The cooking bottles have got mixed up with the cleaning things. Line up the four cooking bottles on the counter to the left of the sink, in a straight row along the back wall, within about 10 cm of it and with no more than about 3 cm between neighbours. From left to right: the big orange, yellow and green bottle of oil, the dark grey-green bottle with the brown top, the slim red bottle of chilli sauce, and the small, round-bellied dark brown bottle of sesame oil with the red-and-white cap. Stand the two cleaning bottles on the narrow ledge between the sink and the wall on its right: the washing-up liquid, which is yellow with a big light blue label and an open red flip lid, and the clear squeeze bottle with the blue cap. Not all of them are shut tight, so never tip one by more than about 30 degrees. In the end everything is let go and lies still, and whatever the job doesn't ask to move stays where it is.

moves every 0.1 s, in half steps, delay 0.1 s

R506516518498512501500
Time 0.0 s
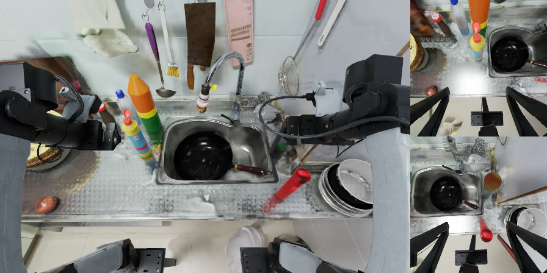C553 R566593322502586550600499499098 L428595321498587549600502500098

R511534537496526501500
R517546558498546501500
R523548566502562499500
R524544564508576497500
R528542562511582494500
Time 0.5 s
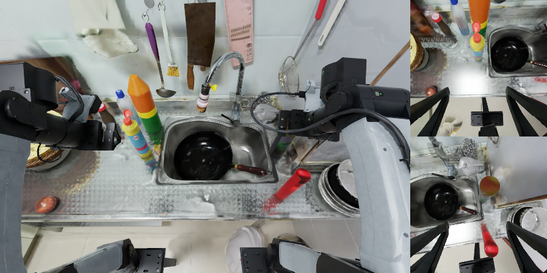C553 R567600332511586550598498481098 L428595321498587549600502500098

R530542558514584495500
R533538556517582492500
R535534549517572492500
R537532542514560492500
R537528532512542493500
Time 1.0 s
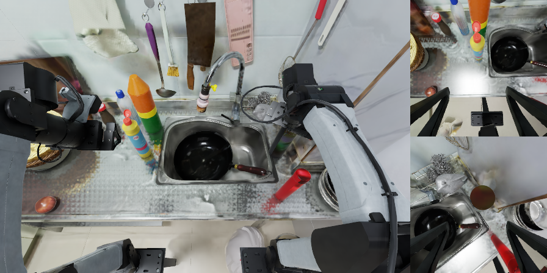C553 R571610346538581544579496439098 L428595321498587549600502500098

R534526527511528494500
R523514513508518497500
R516508505503512498500
R511502501503508498500
R511502501503508498500
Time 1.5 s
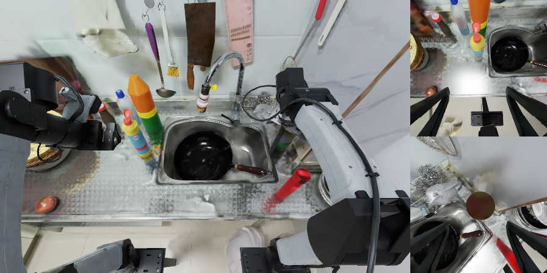C553 R573614349543579543574497432098 L428595321498587549600502500098

R510502500502506499500
R510500500502506499500
R508500501502506499500
R510500503502506499500
R510500503502506499500
R508500501502506499500
R508498501502506499500
R508498501503506498500
R508498501504506499500
R510498500502506499500
R510498500502506499500
R508498501502506499500
R508498501503506500500
R508498501504506499500
R508498501502506499500
R510498500502506499500
R508498501502506499500
R508498501502506499500
R508498501502506499500
R508498501502506499500
R508498501502506499500
R508496501
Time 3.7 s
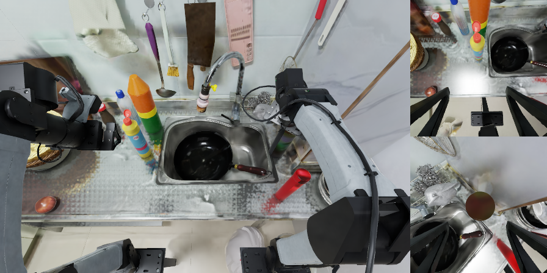C553 R573614349544579543573497431098 L428595321498587549600502500098

R507494500
R506494501
R506494501
R506494501
R519504505504502499500
R531514511504504499500
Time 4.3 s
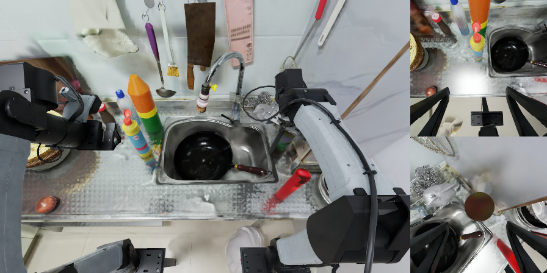C553 R574614350545578543571498430098 L428595321498587549600502500098

R535536519
R530556522
R524564524493494500500
R523564523493494500500
R516550518494492502500
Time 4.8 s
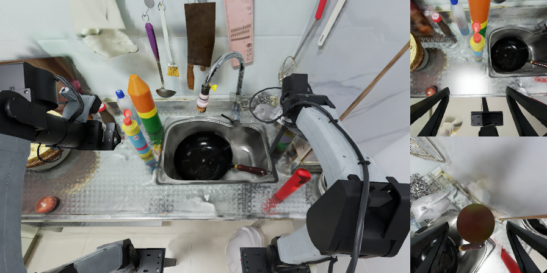C553 R582622355547577543568499427098 L428595321498587549600502500098

R510540513494492502500
R503528508496492501500
R499522506497494502500
R497518502497494502500
R497514502497494502500
